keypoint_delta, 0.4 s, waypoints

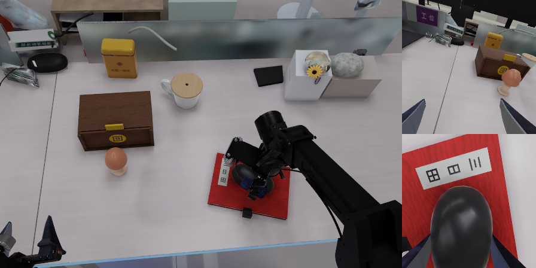R 193 821 348, -15 98 8, 47 0 88, 66. L -308 736 192, -6 14 99, 97 -24 9, 88. Camera 865, 6 86 50, 100 -7 0

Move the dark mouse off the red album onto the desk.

R500471500518499537480499466
